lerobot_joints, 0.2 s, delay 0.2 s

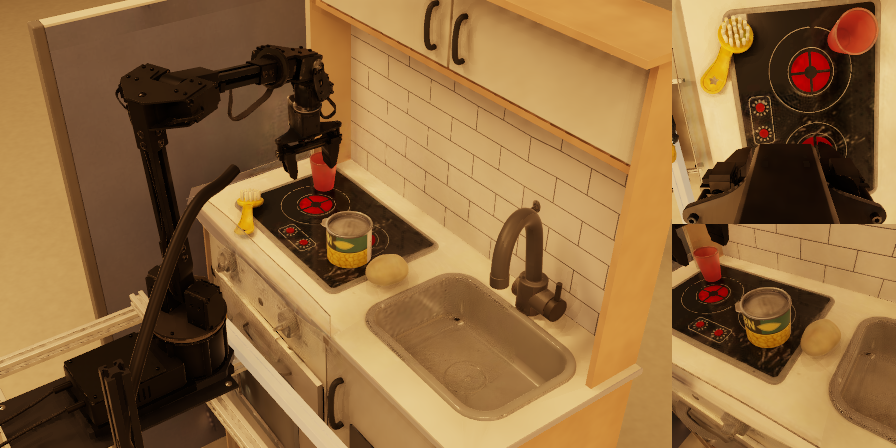R joints 21 -5 18 4 71 -63, 261 108 117, 5 7 -100, 99 -14 4, 51. Camera -347 -798 759, 48 67 -56, 81 -59 -1
{"j1.pos": 21.0, "j2.pos": -5.1, "j3.pos": 17.7, "j4.pos": 4.0, "j5.pos": 71.5, "j6.pos": -63.2, "grip.pos": 100}

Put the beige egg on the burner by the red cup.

{"j1.pos": 18.4, "j2.pos": -5.9, "j3.pos": 18.8, "j4.pos": 3.3, "j5.pos": 70.9, "j6.pos": -49.9, "grip.pos": 100}
